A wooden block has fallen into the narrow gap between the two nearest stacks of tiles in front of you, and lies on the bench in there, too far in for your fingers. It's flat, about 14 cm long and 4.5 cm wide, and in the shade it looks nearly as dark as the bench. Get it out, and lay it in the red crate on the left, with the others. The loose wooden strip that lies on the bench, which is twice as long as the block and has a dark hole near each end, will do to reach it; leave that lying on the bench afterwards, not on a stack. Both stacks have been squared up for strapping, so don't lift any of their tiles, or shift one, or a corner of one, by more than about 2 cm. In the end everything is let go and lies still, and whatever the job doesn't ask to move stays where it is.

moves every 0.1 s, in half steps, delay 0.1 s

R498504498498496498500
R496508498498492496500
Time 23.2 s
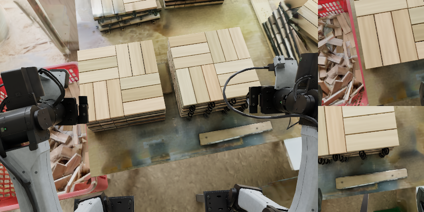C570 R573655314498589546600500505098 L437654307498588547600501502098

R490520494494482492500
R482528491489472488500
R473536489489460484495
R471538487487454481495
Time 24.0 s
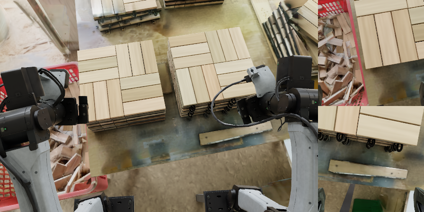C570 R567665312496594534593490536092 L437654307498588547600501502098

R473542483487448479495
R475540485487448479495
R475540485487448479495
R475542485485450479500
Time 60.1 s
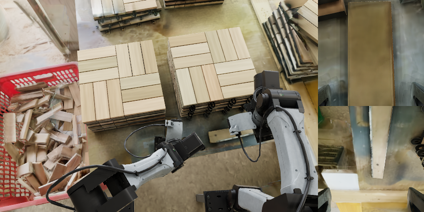C570 R582693303527596503480502598079 L511728299500587549600501498081

L500510506
L500506506
L498504504
L498502504
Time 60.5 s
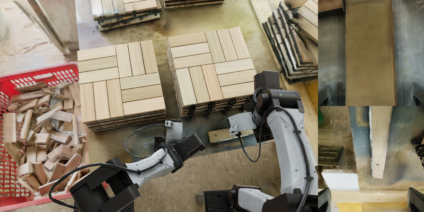C570 R582693303527596503480502598079 L511730300500587550600501498081

L498502504
L498502504
hold
hold
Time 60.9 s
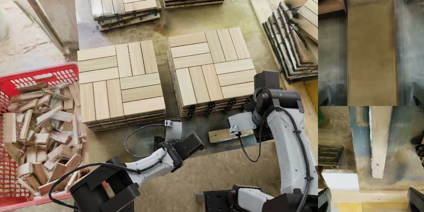C570 R582693303527596503480502598079 L511730300500587550600501498081

hold
hold
hold
hold
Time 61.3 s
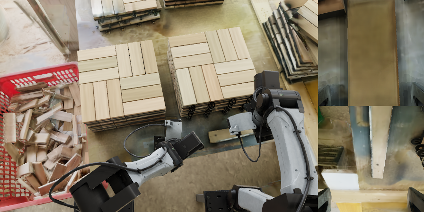C570 R582693303527596503480502598079 L511730300500587549600501497081

hold
hold
L502498500502498498460
L500498500502498498460
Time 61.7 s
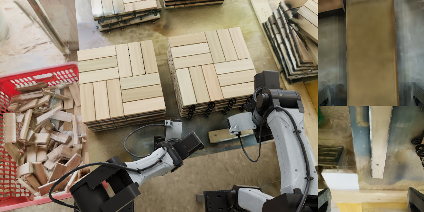C570 R582693303527596503480502598079 L511730300500587549600501497071

L500498500502498498460
L500498500500500500460
L500498500500500500460
L500498500500500500460
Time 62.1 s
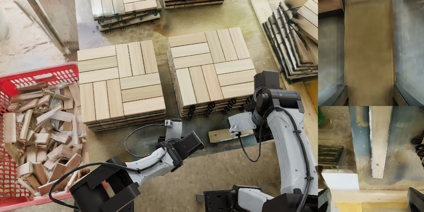C570 R582693303527596503480502598079 L511730300501587549600501497044

L500492494
L501484488
L505466474
L506448462
L492434450
L476428449
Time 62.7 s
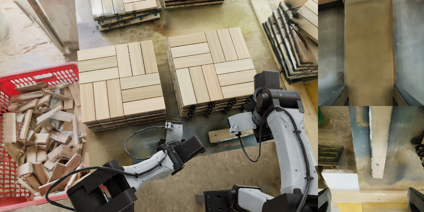C570 R582693303527596503480502598079 L511728296501588548600501496044

L444442457504496500490
L414466458502496504490
L402484462500496508490
L403490470502498508490
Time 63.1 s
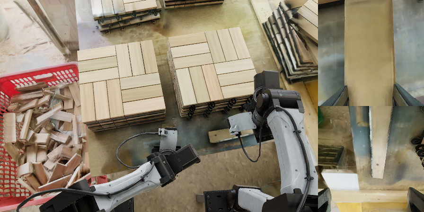C570 R582693303527596503480502598079 L505719288504587548600497496044

L405490480502498506490
L403492484502500506490
L431494489502502506490
L433498485500506506490
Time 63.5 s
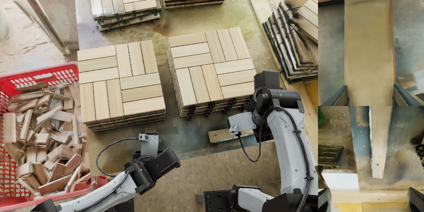C570 R582693303527596503480502598079 L490718285502587550600497500044

L429500483498508506490
L425500483498506504490
L425500481498508504490
L427502479496510506490
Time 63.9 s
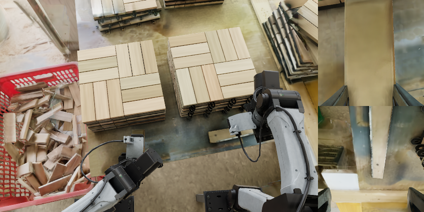C570 R582693303527596503480502598079 L479717284502586551600497501044

L429506477494512506490
L435506477494512506490
L447506476494514506490
L455506478494516506490
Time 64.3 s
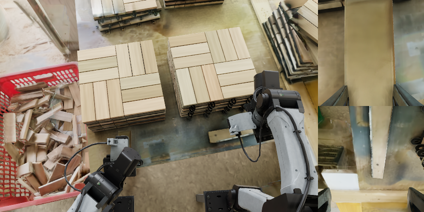C570 R582693303527596503480502598079 L467717283501585552600497503044

L463506480494516504490
L467508479494516504490
L473506481494516502490
L475504485496516502490
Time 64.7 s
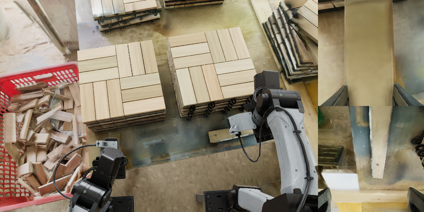C570 R582693303527596503480502598079 L459717281500586552600498503044

L479504487496516500490
L483504489498516500490
L487502489498516500490
L488500491500518498490
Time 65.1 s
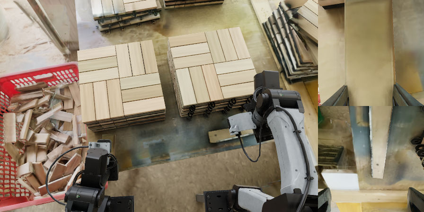C570 R582693303527596503480502598079 L453717279499587550600500503044

L488500493500516498490
L488498495502516498490
L492498496502518498490
L492496496504518498490
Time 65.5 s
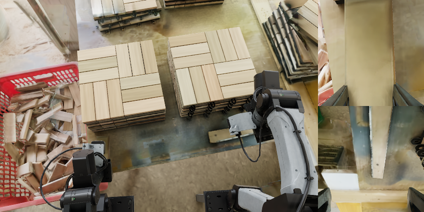C570 R582693303527596503480502598079 L448718278498587549600500503044

L490496498504516498490
L492496498504518498490
L492496500504518498490
L490494500504518498490
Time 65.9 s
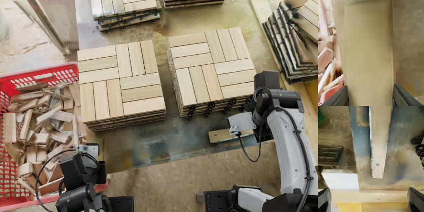C570 R582693303527596503480502598079 L443718276498588548600501503044

L488492503506518498490
L486488505508516498490
L482486507508518498490
L480484511510518500490
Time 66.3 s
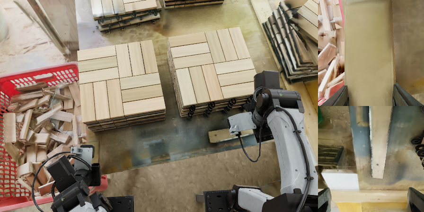C570 R582693303527596503480502598079 L439720274499589546600500503044

L469484515512518499490
L459482524514518503490
L437486531516516505490
L424492540518518507490
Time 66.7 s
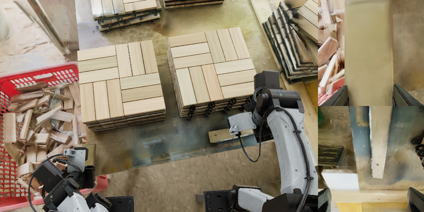C570 R582693303527596503480502598079 L434722272503591542600496502044

L434488539520516509490
L430494543521516513490
L422498546521514515490
L416506546519510511490
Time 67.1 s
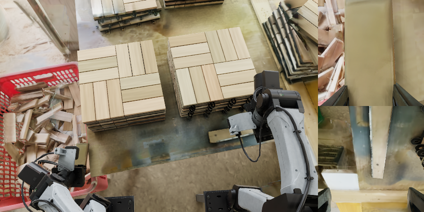C570 R582693303527596503480502598079 L425726274506591542600494500044

L414516550519510511490
L416524554519510513490
L414526556519508513490
L432512549519506513490
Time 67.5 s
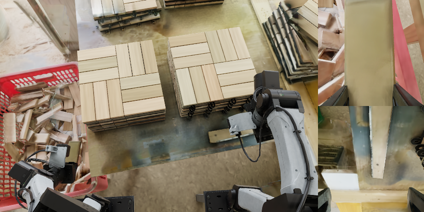C570 R582693303527596503480502598079 L414733277507590542600493498044

L432514549517506513490
L430522549517506511490
L426538551514504507490
L442524545514504507490
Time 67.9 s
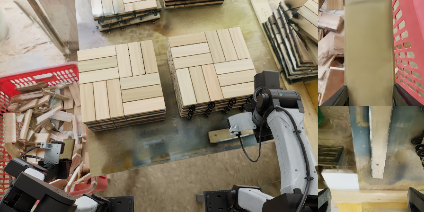C570 R582693303527596503480502598079 L406740281506590543600495497044

L440522545516504507490
L436526547514504507490
L430542549514504503490
L446528541512504503490
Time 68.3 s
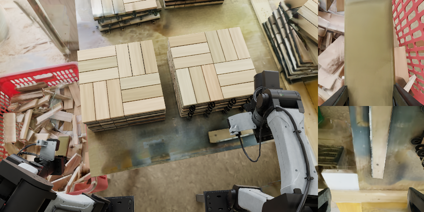C570 R582693303527596503480502598079 L398748285505590544600496497044

L448530540512504505490
L448534540512504505490
L446548539512504501490
L459534534512504501490
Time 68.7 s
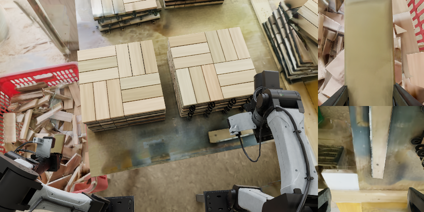C570 R582693303527596503480502598079 L390756289504590544600497497044

L465526530512504501490
L471522527512504501490
L473526525510504500490
L479524523510504500490
